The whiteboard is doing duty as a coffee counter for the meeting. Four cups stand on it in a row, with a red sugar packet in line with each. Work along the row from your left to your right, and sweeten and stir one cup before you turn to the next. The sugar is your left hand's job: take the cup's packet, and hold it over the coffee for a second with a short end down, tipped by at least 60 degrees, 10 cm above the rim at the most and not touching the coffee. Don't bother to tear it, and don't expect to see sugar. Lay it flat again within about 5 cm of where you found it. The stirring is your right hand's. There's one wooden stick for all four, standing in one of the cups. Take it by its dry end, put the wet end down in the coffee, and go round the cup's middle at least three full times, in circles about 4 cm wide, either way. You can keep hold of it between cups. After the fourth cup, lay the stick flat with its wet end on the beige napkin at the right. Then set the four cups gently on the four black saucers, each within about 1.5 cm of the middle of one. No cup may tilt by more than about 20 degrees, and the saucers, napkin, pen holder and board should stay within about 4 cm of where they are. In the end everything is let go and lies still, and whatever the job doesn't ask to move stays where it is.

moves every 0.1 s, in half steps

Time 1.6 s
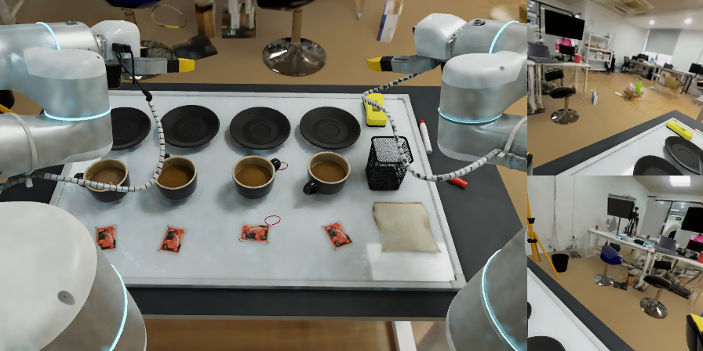C550 R571649479445535576576483563134e649598331 L449649468563535569577485437134e363591325

L499500498502502504500e499496498
L499496487509510514500e498484490
L494496474517520527500e492468479
L491498458523528540500e492452468
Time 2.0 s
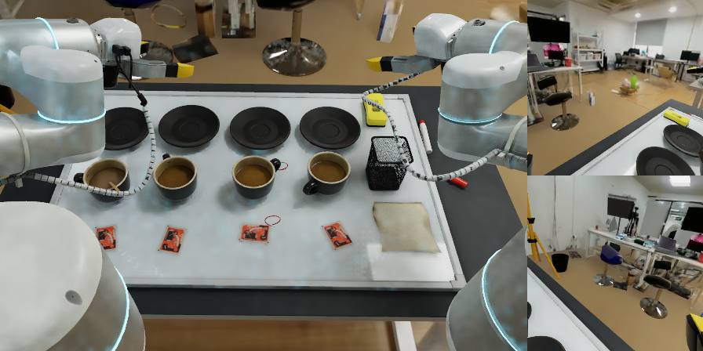C550 R571649479445535576576483563134e649598331 L449648464566537565570503428134e362587322

L490502441527538552500e492438460
L489510425530546559500e492426451
L479522413531552565500e496418444
L478534393527560571500e502410439
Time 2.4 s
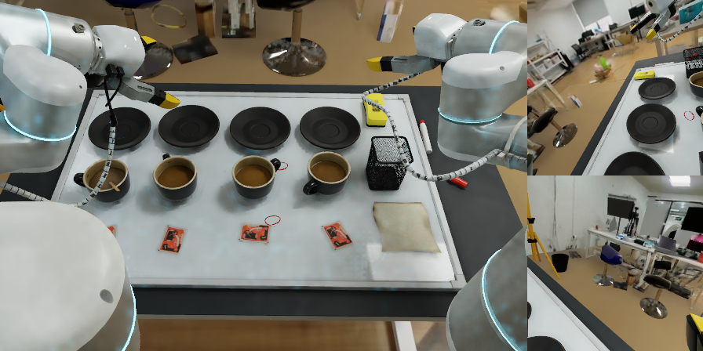C550 R571649479445535576576483563134e649598331 L449650449567554550527545415134e362572314

L468544380524564575500e510402436
L453554372520568575500e517400432
L440564363513570574500e525402431
L423566360506568570500e532404432
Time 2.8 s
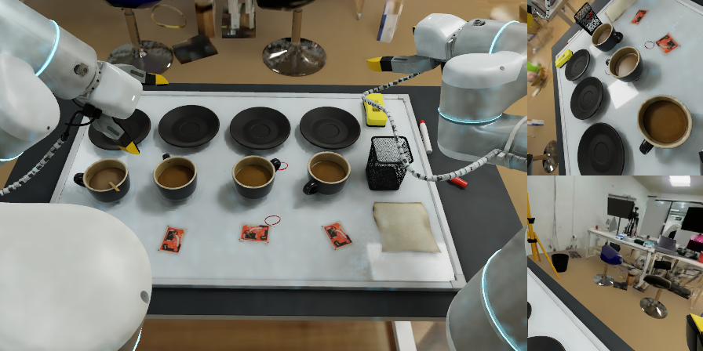C550 R571649479445535576576483563134e649598331 L441662422550582527453552429134e366552302

L409562359500566566500e537410434
L400556363494560562500e539418437
L395544377491554555500e542428443
L401532392489546547500e539438451
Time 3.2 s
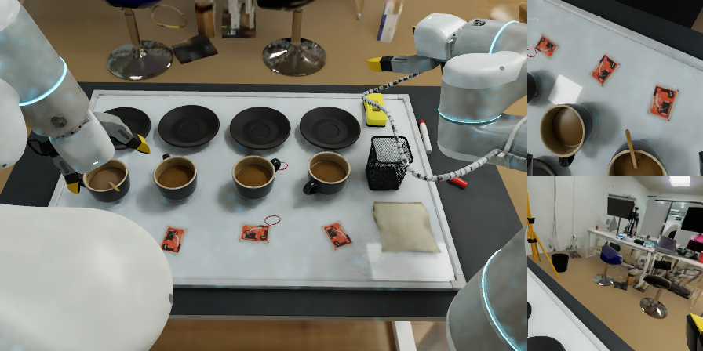C550 R571649479445535576576483563134e649598331 L422674396517598507410519461134e373537291

L411520409489534538500e535452457
L432512430489524529500e527464468
L459504460494514516500e517480479
L484500485498506505500e506492490
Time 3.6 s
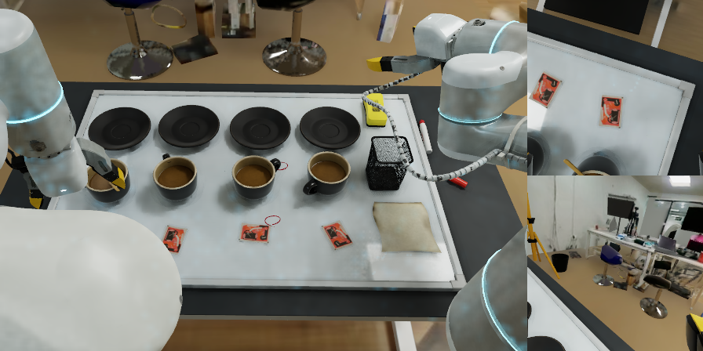C550 R571649479445535576576483563134e649598331 L411676384501600500403501476134e378530286

L495500494
L498500496
hold
hold
L500512496500500500460
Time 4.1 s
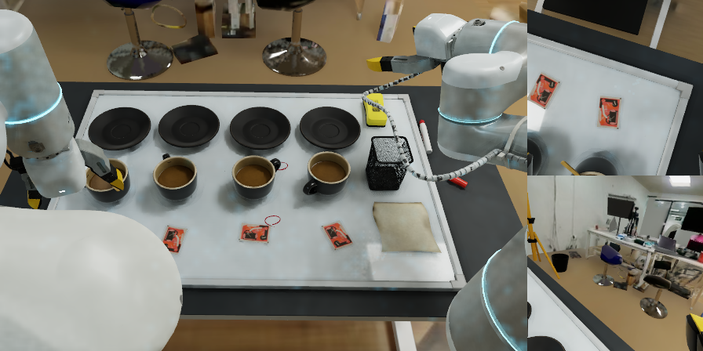C550 R571649479445535576576483563134e649598331 L410676384500600500403500476127e378530286

L503524496500500500460
L506532495499502498460
L507532497500502500467
L505532497500502500479
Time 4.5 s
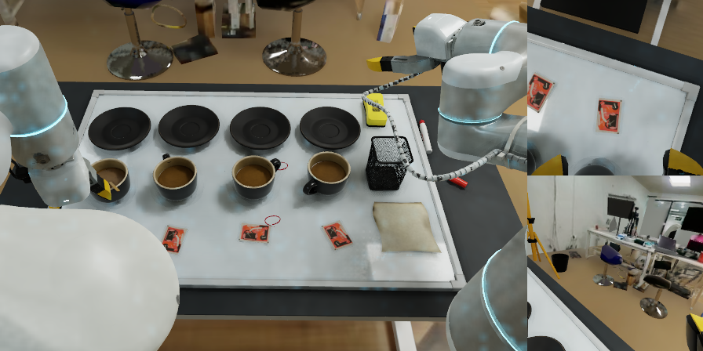C550 R571649479445535576576483563134e649598331 L411681383500600501403500476072e376533288

L507528497497502499492
L505528497
L504530500500502500500
L505532497
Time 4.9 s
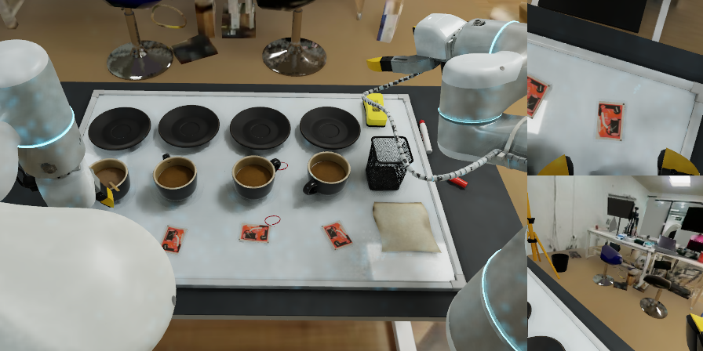C550 R571649479445535576576483563134e649598331 L412687382500600500403500477068e374536292

L507532497
L507532497500502500500
L505528497
L505528497499502498500
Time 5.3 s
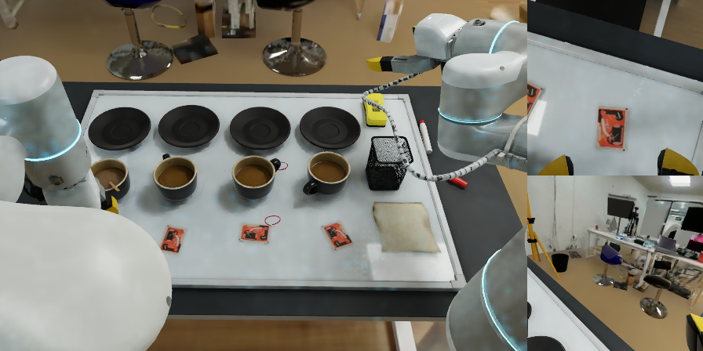C550 R571649479445535576576483563134e649598331 L413692382500600500402500479068e372539296

L504530500
L505532497500502500500
L505532497
L507532497498504501500
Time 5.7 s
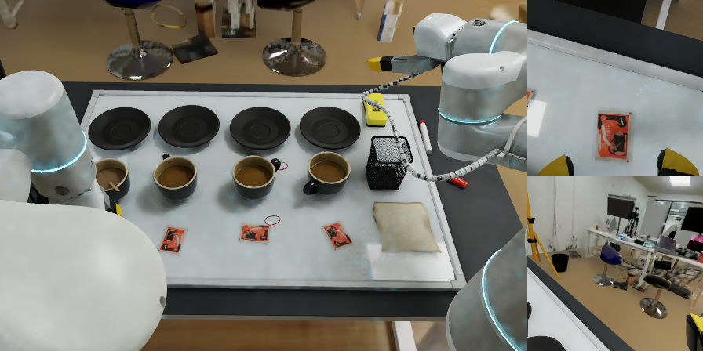C550 R571649479445535576576483563134e649598331 L414698381500600500402500480068e370543299

L505526497
L503526501
L501528502
L501524502
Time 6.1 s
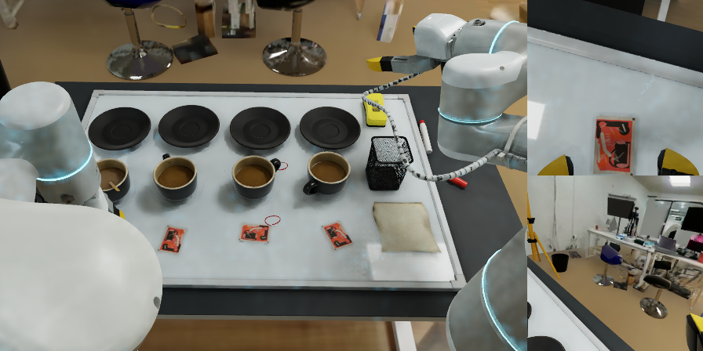C550 R571649479445535576576483563134e649598331 L414703381500600500402500481068e368547303

L501518502
L501512502
L501508502
L501504502502500499469
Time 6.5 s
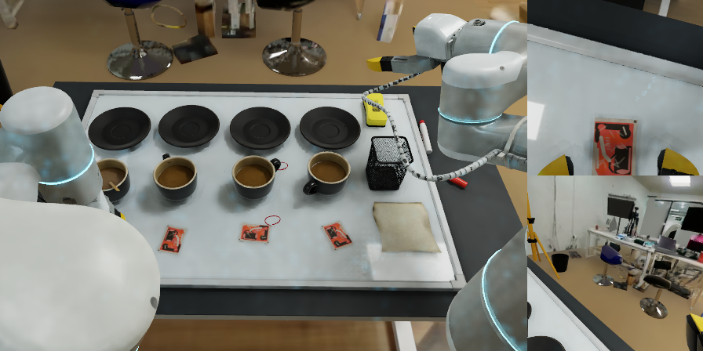C550 R571649479445535576576483563134e649598331 L414705381500600500402500481061e368548304

L501502502502500499469
L500502500500500500482
L499502498500500500493
L499502498500500500494
L500502500500500500494
L500490500500500500504
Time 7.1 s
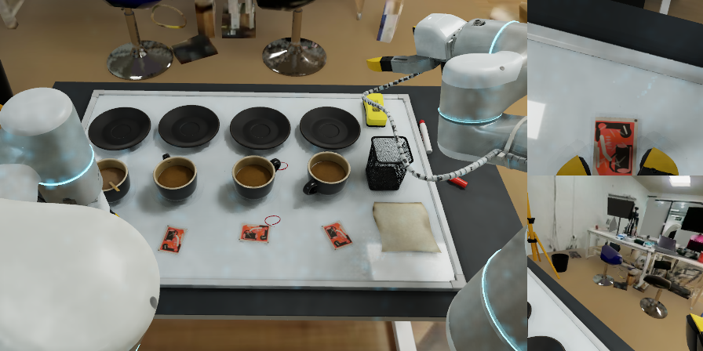C550 R571649479445535576576483563134e649598331 L415705381500600500402500481044e368548303

L499478498
L501468502
L502466504
L502466504
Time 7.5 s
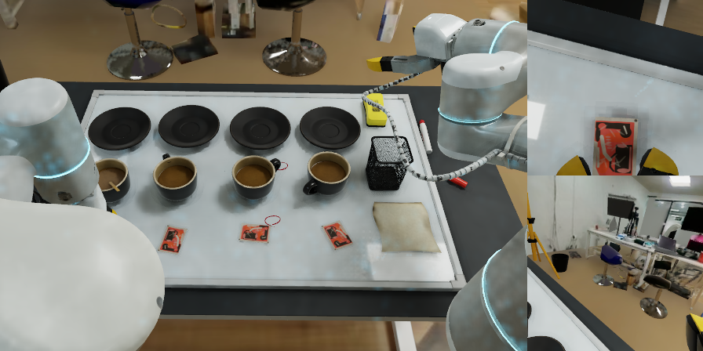C550 R571649479445535576576483563134e649598331 L414700381500600500402500481044e370544301

L502466504
L504466505
L504466505
L504466503
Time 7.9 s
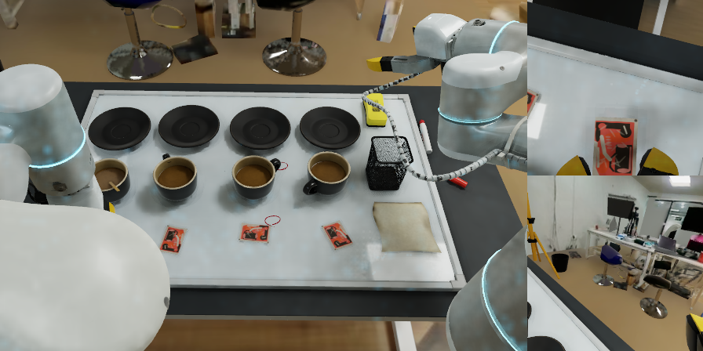C550 R571649479445535576576483563134e649598331 L414694381500600500402500481044e372540297

L504466503
L504466503
L502466504
L502466504
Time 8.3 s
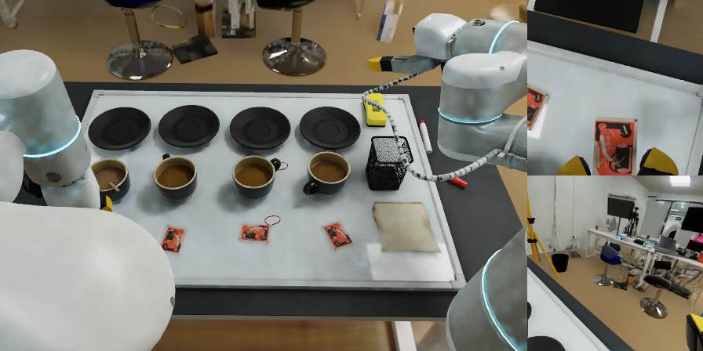C550 R571649479445535576576483563134e649598331 L414688380500600500402500481044e374536293

L502466504
L504466505
L504466505
L504464503
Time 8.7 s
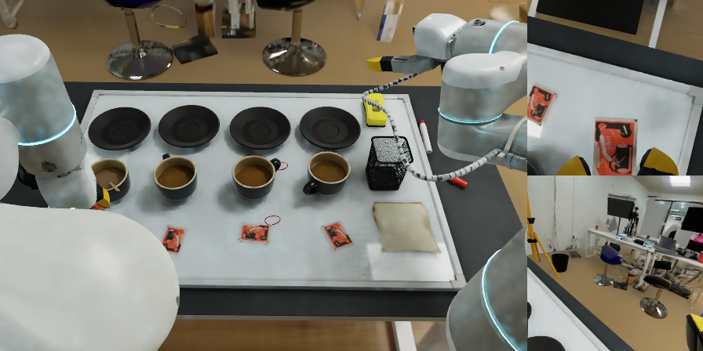C550 R571649479445535576576483563134e649598331 L414682381500600500402500481044e376532289

L502466504
L502478504
L502490504
L504496503
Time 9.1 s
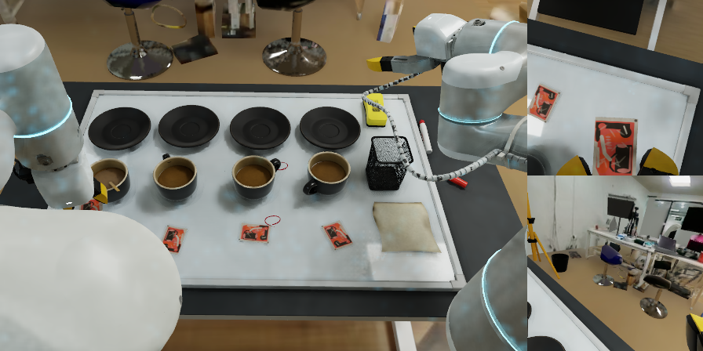C550 R571649479445535576576483563134e649598331 L414679381500600500402500481044e378530286

L504496503
L504496503
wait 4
L501500506498492496500e493508499
L502500523499474485500e475532494
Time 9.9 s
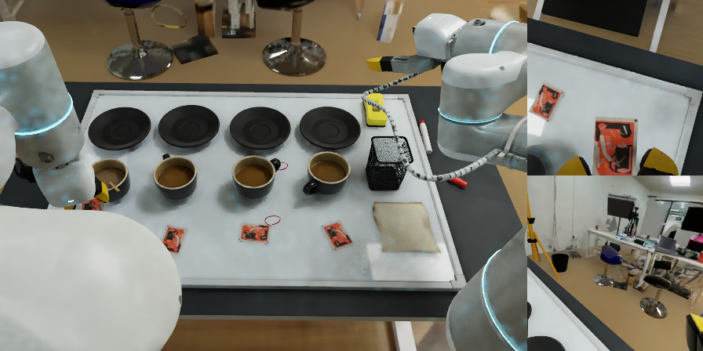C550 R571649479445535576576483563134e649598331 L415678382503600499403503476044e376533286

L503498549499450470500e454564486
L499498564495428456500e439596478
L496496581491416443500e433624474
L492494586484408433500e435646469
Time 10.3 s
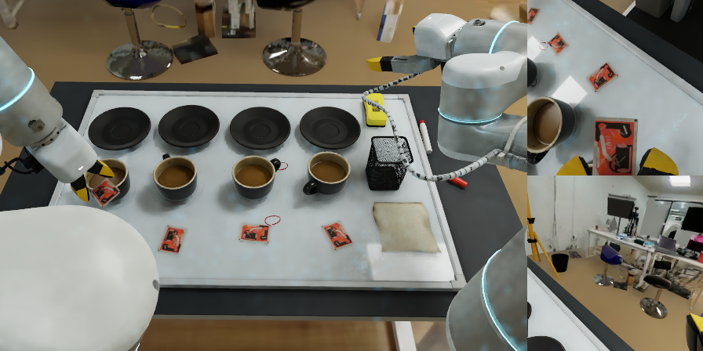C550 R571649479445535576576483563134e649598331 L419678393538592503436529429044e365553282

L485492585473406424500e445660468
L481488582469410420500e459666469
L471490575466418419500e474662468
L466492560467430421500e488650470
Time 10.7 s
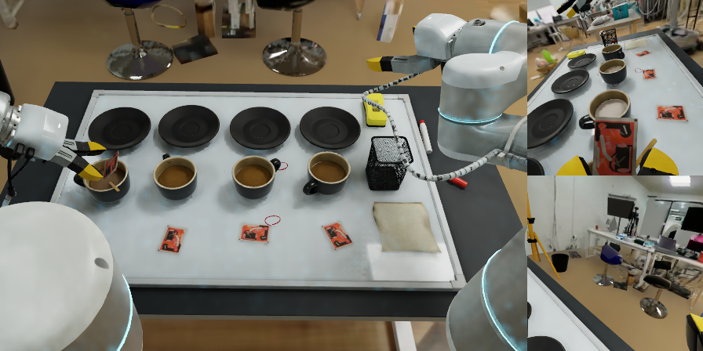C550 R571649479445535576576483563134e649598331 L419675408579558520509522403044e358584277

L460498547469444430500e499628474
L463500533477462447500e505598482
L470502521487478468500e506560489
L481502511495490489500e502524495
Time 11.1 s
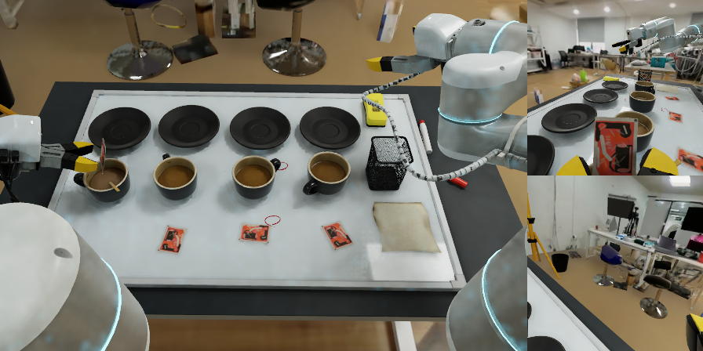C550 R571649479445535576576483563134e649598331 L414674413588534533535500406044e358602273

L491502504
L499500503
hold
hold
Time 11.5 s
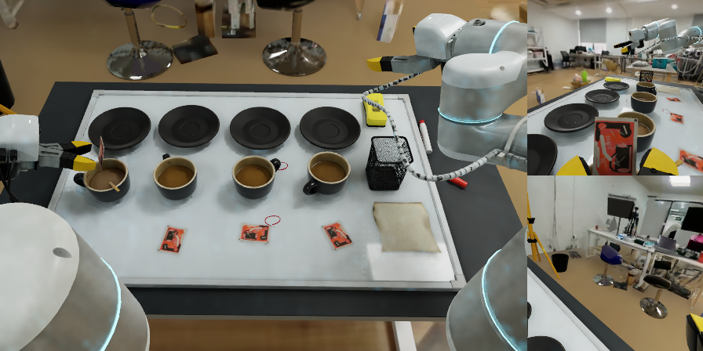C550 R571649479445535576576483563134e649598331 L413674414588534534536500407044e358602273

hold
hold
hold
hold
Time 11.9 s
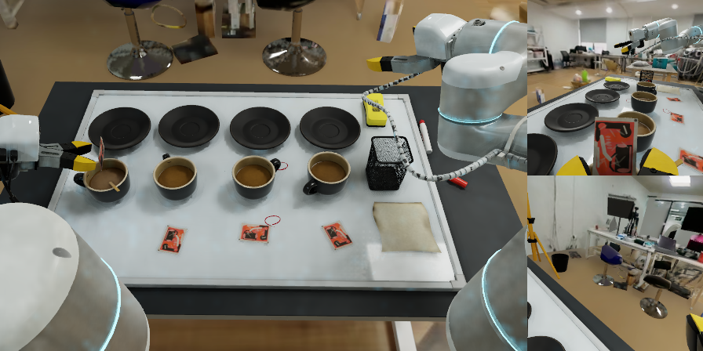C550 R571649479445535576576483563134e649598331 L413674414588534534536500407044e358602273

hold
hold
hold
hold
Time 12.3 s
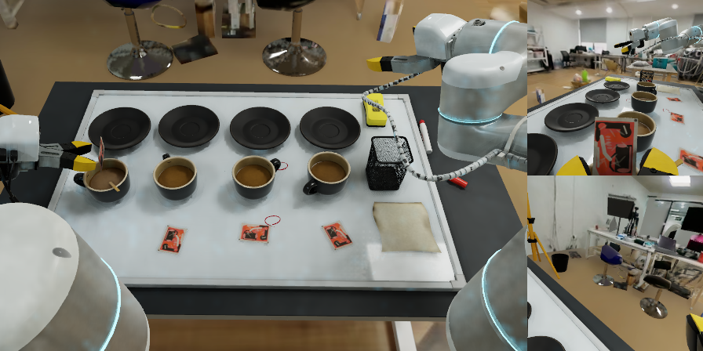C550 R571649479445535576576483563134e649598331 L413674414588534534536500407044e358601273

L503502496503504507500e498490501
L508504489512514525500e496462506
L518504478520530548500e493422514
L529504462528548564500e496386524
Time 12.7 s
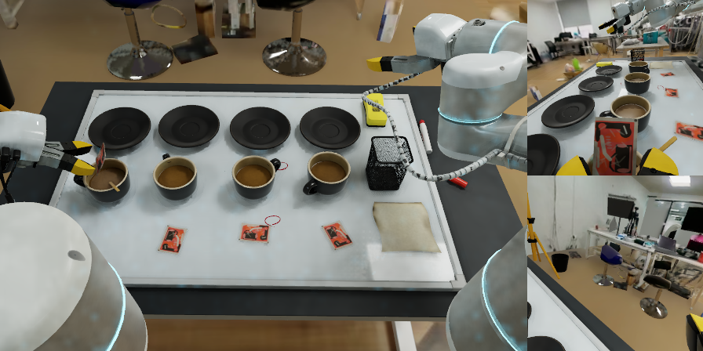C550 R571649479445535576576483563134e649598331 L413676411581553527520519404044e358591275

L532508450532564578500e506358531
L527512436533578584500e519342535
L526512424530590583500e535334537
L520512415524594579500e551336538
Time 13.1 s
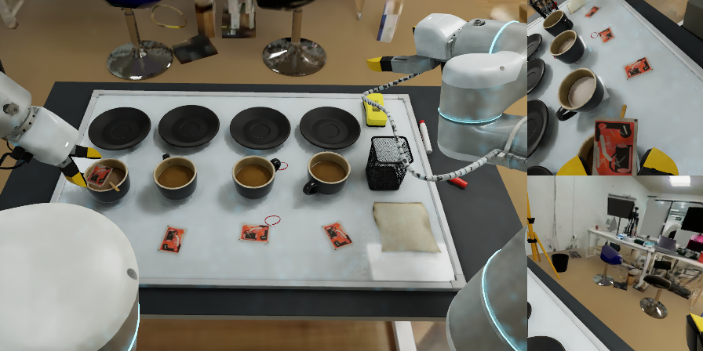C550 R571649479445535576576483563134e649598331 L413678401544589509448534422044e362560281

L516512408515594570500e564346536
L516510406508588560500e569364534
L512510413503576549500e566388528
L512510426498560534500e557418522
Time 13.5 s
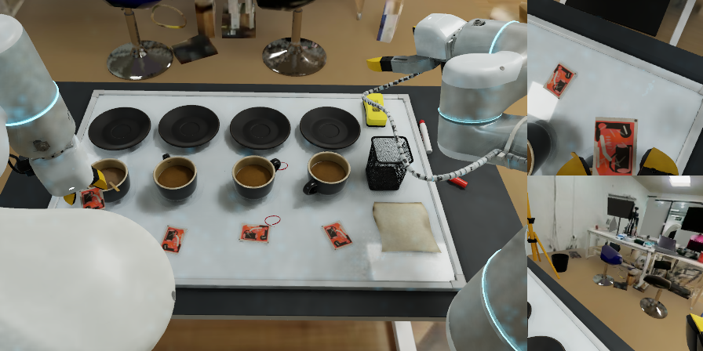C550 R571649479445535576576483563134e649598331 L413678386506600502405506471044e374535286

L509508449496536520500e536452516
L505506473497512508500e515480508
L504504489
L500502496
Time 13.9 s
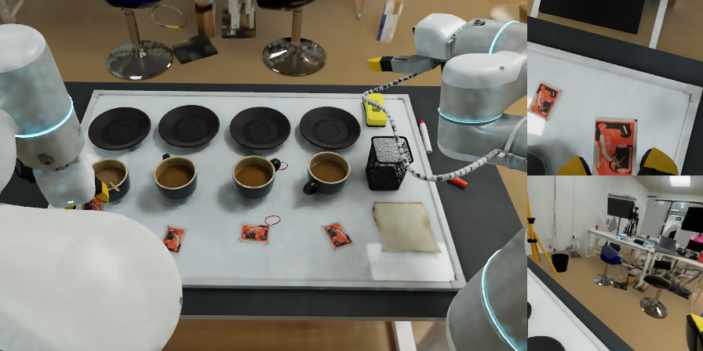C550 R571649479445535576576483563134e649598331 L414679381500600501402500480044e378530288

L500502496
L500502496
L500502496
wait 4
L500512500
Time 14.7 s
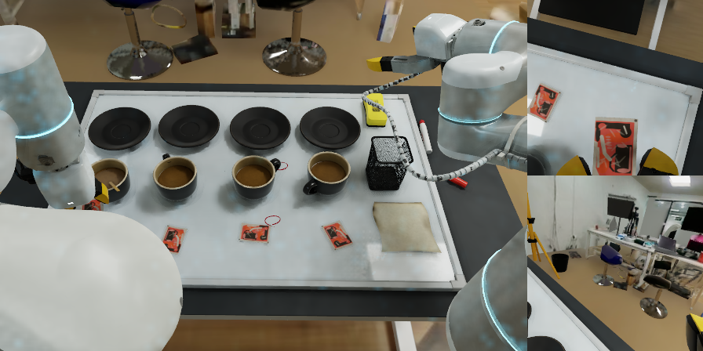C550 R571649479445535576576483563134e649598331 L414680381500600500402500480044e378530289

L500524500
L500532500
L500532500
L498532501
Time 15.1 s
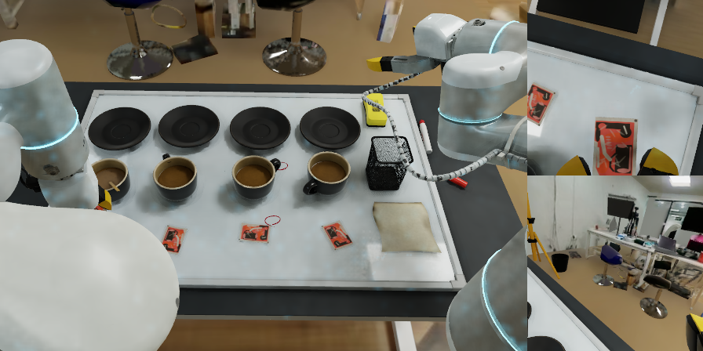C550 R571649479445535576576483563134e649598331 L415685381500600500402500481044e376533292

L498532501
L498532501
L500530500
L500532500
